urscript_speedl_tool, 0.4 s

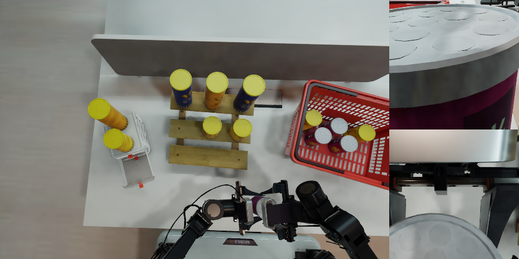R 221 787 -104, -60 80 -3, -4 1 100, 87. L 223 838 -105, 100 5 4, 5 -2 -100, 66. Camera 1079, -1 98 19, 100 1 0

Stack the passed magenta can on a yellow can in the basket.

speedl(in_tool([-0.001, -0.001, 0.001, 0.00, 0.00, 0.01]), a=5) # right
rq_move(1) # right
speedl(in_tool([0.000, -0.001, 0.000, 0.00, 0.00, 0.00]), a=5) # left
rq_move(181) # left
